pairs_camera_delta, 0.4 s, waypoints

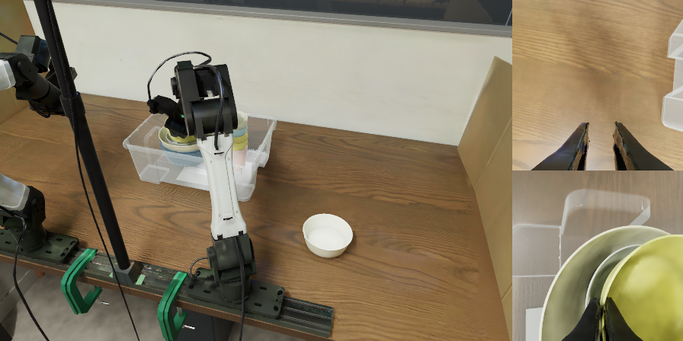R -240 -111 1114, -43 43 79, 30 -76 58, 5. L -497 -158 1012, 6 22 97, 100 6 -8, 20. Camera 728, 1 -79 -62

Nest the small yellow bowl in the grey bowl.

R: position x=+2 y=+20 z=+9 rotation rx=-2.1 ry=+0.5 rz=-0.5 grip=-5 | L: position x=-1 y=+0 z=+0 rotation rx=+0.0 ry=-0.4 rz=+0.2 grip=+1
